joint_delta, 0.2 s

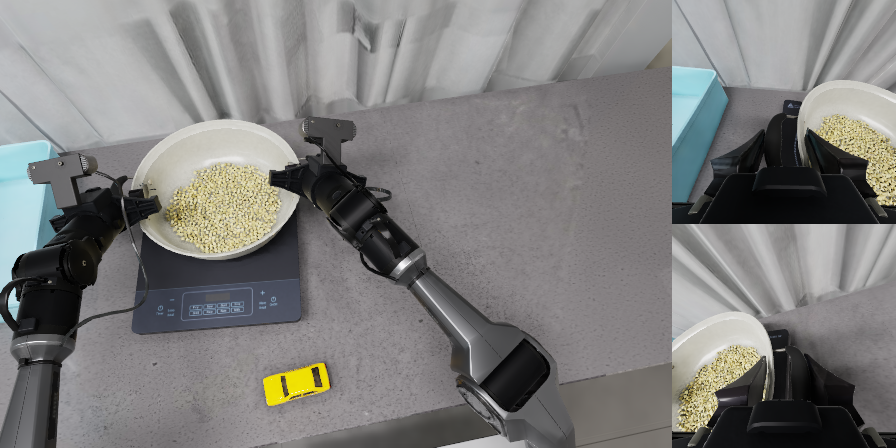R joints 32 124 -122 -18 42 50, 553 -18 124, 76 19 -62, -3 -94 -33, 47. L joints 1 105 -95 -8 32 1, 546 278 139, 78 -7 -63, -1 -99 10, 50. Camera 148 3 754, 42 -8 -90, -18 -98 0

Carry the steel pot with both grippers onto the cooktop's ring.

R510519477443502529468 L519524519399432590464
